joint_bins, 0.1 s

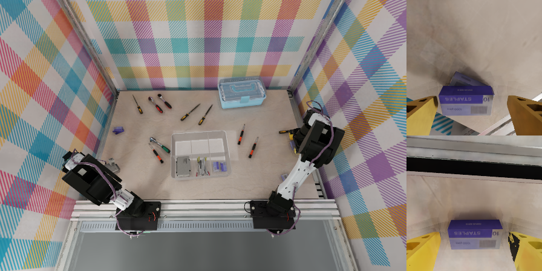R joints -28 118 81 -53 -1 56, 329 -486 18, 0 1 -100, -100 -8 0, 73. L joints 56 85 44 -49 0 105, 123 487 31, -1 -1 -100, -75 -66 1, 75. Camera -162 6 950, 51 0 -86, 0 -100 -1

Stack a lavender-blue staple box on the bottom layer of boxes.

128 128 128 128 128 128 202 128 127 128 128 128 128 208
